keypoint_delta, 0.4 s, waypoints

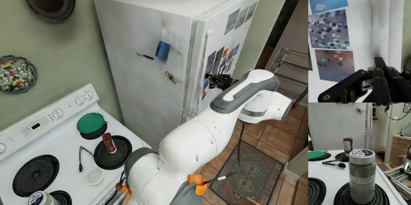R 247 469 661, -52 18 83, -85 -1 -53, 3. Camera 965, -2 70 72, 100 2 0

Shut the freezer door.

R526458470557496531463496481
